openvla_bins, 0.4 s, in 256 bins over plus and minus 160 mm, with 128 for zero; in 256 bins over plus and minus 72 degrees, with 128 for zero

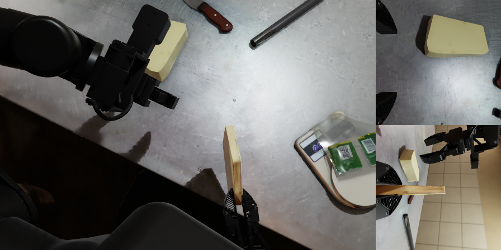R 100 140 618, -14 -97 22, 99 -14 0, 13. L -82 -78 683, 13 -3 99, 88 45 -10, 90. Camera 778, 0 -22 -98

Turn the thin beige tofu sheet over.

125 141 143 137 183 112 17 128 128 128 128 128 128 215
